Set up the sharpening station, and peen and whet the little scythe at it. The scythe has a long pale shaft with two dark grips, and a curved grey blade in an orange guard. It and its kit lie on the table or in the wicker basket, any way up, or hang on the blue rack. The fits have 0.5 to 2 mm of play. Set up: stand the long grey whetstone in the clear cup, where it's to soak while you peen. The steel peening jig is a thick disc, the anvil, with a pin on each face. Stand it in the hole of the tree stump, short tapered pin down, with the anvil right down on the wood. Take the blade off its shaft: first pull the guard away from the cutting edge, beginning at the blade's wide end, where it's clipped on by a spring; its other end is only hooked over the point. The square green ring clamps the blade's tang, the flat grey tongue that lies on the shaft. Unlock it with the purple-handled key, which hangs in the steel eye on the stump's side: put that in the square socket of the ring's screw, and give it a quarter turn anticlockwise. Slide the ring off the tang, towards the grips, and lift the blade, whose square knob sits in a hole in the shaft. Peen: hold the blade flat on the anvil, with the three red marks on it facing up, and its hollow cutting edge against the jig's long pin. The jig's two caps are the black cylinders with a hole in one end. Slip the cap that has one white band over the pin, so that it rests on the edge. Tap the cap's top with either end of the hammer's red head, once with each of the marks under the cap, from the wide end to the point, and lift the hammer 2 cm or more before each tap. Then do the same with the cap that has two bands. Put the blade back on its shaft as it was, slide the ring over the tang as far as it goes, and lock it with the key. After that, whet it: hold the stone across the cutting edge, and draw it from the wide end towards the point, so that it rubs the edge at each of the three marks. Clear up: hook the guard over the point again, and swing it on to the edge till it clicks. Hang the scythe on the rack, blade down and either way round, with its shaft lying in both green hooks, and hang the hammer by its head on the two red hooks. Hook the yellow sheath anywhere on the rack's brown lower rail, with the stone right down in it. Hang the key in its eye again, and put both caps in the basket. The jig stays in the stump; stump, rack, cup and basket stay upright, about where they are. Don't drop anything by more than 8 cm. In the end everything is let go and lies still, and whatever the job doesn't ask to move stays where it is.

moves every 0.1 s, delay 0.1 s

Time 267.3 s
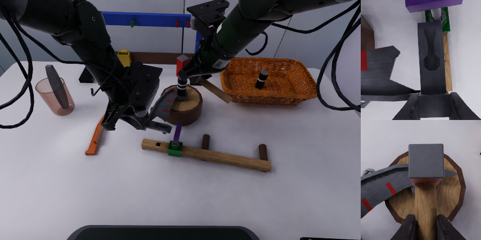C549 R509572346468587536574500567016 L479588323535594496475505403024

R502515499
R503504496496500498490
R504498494495499497490
R504493494496499497490
